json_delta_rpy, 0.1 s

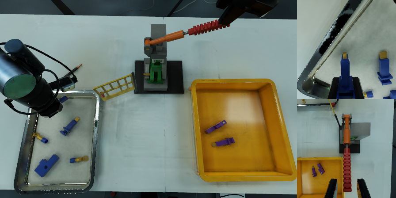R 402 -136 355, -1 30 -95, 100 1 0, 31. L 277 345 55, -7 8 -99, -76 -65 0, 20. Camera 139 14 612, 29 0 -96, 1 -100 1

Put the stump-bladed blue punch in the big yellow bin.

{"right": {"grip": 0.67}, "left": {"position": {"x": -0.2, "y": -0.1, "z": 4.7}, "grip": 0.00}}
